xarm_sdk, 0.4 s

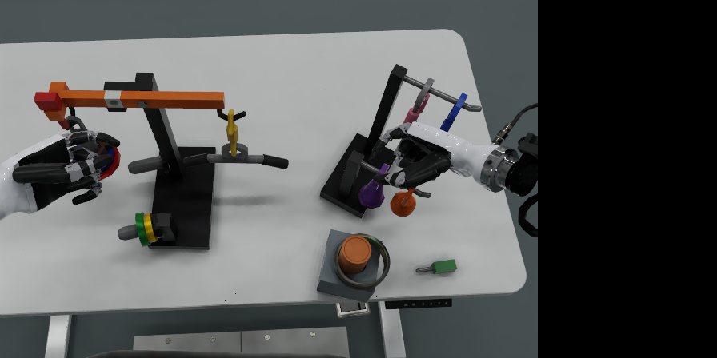R 405 -223 239, 0 99 -16, 97 -3 -22, 31, tips -68 113 186, -75 167 204, -73 119 151, -92 124 140, -112 128 130. L 407 132 332, 20 -92 34, 83 -2 -55, 33, tips 49 113 185, 52 181 195, 53 127 144, 74 131 135, 95 135 126. Camera 82 -48 894, 44 -3 -90, -7 -100 0
right.set_servo_cartesian([404.8, -223.4, 239.4, -126.5, -74.1, 35.6])
right.set_gripper_position(282)
right.move_thumb(-67.6, 112.7, 186.4)
right.move_index(-75.4, 167.3, 204.3)
right.move_middle(-72.6, 119.0, 151.0)
right.move_ring(-92.1, 123.8, 140.1)
right.move_little(-111.7, 128.4, 129.9)
left.set_servo_cartesian([406.6, 131.5, 331.8, -58.4, 49.6, -142.4])
left.set_gripper_position(304)
left.move_thumb(49.2, 112.6, 184.9)
left.move_index(52.1, 181.0, 195.3)
left.move_middle(53.1, 126.6, 143.5)
left.move_ring(74.0, 130.9, 134.9)
left.move_little(94.5, 134.5, 126.3)

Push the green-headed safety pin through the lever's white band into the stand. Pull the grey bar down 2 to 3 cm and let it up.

right.set_servo_cartesian([363.3, -332.0, 195.3, -147.7, -70.1, 58.5])
right.set_gripper_position(370)
right.move_thumb(-67.7, 112.2, 186.7)
right.move_index(-75.3, 168.6, 204.3)
left.set_servo_cartesian([401.7, 90.0, 293.1, -55.4, 12.2, -130.7])
left.set_gripper_position(496)
left.move_thumb(49.0, 108.8, 185.0)
left.move_index(51.6, 186.5, 194.9)
left.move_ring(73.9, 130.9, 134.8)
